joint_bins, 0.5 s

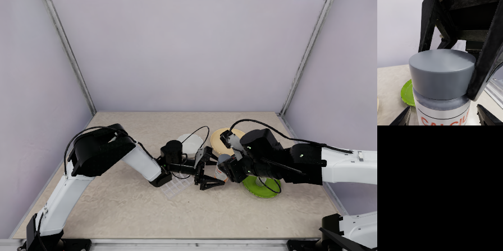R joints 61 69 44 -19 17 15, 215 -124 172, 60 47 -65, -62 79 0, 51. L joints -54 134 66 66 45 2, 220 -115 116, -18 -98 -2, -98 18 -2, 79. Camera -175 0 653, 77 0 -63, 0 -100 0

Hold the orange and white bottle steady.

128 127 128 128 128 128 124 128 128 128 128 129 134 155
